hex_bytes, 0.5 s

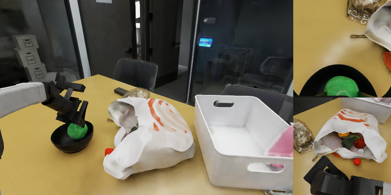R -310 416 560, 19 77 60, 95 2 -31, 58. Camera 510, -1 46 89, 100 2 0

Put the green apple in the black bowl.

7F78088097FA7FC80A45E
